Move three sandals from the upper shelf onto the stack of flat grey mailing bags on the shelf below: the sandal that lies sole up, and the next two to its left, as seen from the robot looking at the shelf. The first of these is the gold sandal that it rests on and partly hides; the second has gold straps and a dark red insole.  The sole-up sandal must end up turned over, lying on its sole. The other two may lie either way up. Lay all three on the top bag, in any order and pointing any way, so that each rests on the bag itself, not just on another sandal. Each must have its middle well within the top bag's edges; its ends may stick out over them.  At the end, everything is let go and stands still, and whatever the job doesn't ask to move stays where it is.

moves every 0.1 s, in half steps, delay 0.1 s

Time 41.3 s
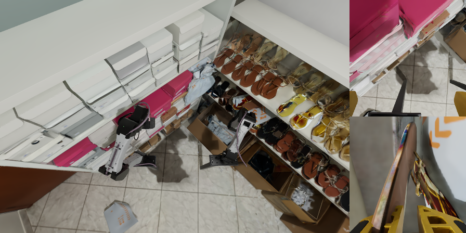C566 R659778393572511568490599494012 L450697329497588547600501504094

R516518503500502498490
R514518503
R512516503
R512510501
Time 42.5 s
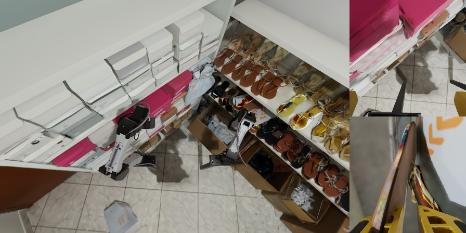C566 R662782394574510567490599495012 L450697329497588547600501504094

hold
R498502502500500498515
R500502500500500498515
R498502500498500498511
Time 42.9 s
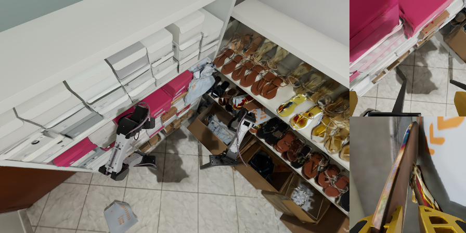C566 R662781394574509567491600496020 L450697329497588547600501504094

R496510498
R498510498
R496508498
R473506480491500509500
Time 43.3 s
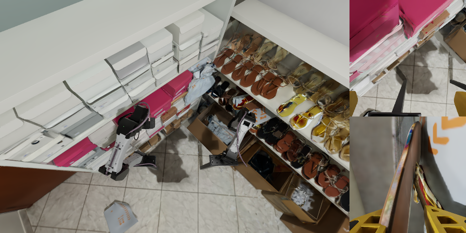C566 R662781394574509567492600496025 L450697329497588547600501504094

R451504460485500517500
R438486444479500519500
R438446447483498515500
R457442461491500507500
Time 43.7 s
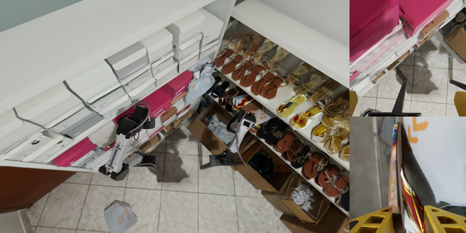C566 R654786387571525566484597481025 L450697329497588547600501504094

R465428453486498499540
R462430439470496494540
R457414427463492489540
R459398431463488483529
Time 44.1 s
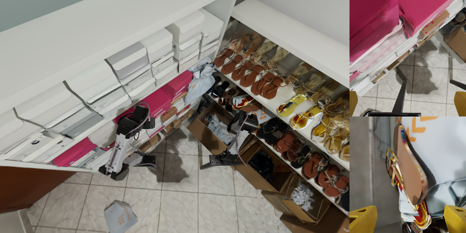C566 R647778378568537563482592465070 L450697329497588547600501504094

R463400429461486479517
R467404428459486479500
R479402430460484475500
R489398433462484473500
